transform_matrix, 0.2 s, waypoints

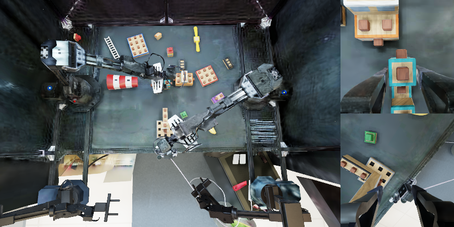R -241 -63 173, 0 1 -100, -82 -57 0, 47. L 39 5 51, 2 -49 -87, -100 -3 0, 31. Camera -310 -5 1035, 19 -1 -98, -1 -100 1
right matrix: 0.570 -0.821 0.000 -0.241 -0.821 -0.570 0.008 -0.063 -0.007 -0.004 -1.000 0.173; gripper: 0.047
left matrix: 0.022 -1.000 0.015 0.039 -0.869 -0.027 -0.494 0.005 0.494 -0.002 -0.869 0.051; gripper: 0.031

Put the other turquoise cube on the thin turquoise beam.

right matrix: 0.569 -0.822 0.000 -0.241 -0.822 -0.569 0.005 -0.063 -0.004 -0.003 -1.000 0.173; gripper: 0.048
left matrix: 0.020 -1.000 0.011 0.042 -0.868 -0.023 -0.495 0.005 0.495 0.000 -0.869 0.054; gripper: 0.019
